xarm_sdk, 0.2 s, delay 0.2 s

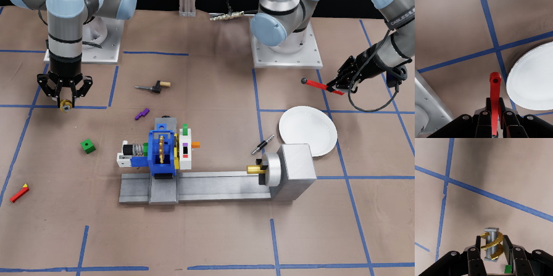R 353 -347 78, 28 -27 -92, -26 91 -34, 35. L 296 448 107, -14 -39 -91, 95 -30 -2, 12. Camera 869 17 792, -49 6 -87, 2 100 5
right.set_servo_cartesian([353.0, -347.5, 78.2, -159.8, 10.6, -160.3])
right.set_gripper_position(336)
left.set_servo_cartesian([296.1, 447.6, 106.7, -178.9, 24.1, 73.2])
left.set_gripper_position(112)

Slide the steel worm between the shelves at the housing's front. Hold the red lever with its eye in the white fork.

right.set_servo_cartesian([361.1, -312.4, 85.0, -160.4, 18.5, -160.0])
right.set_gripper_position(4)
left.set_servo_cartesian([309.4, 421.6, 126.8, -178.8, 24.4, 74.8])
left.set_gripper_position(2)
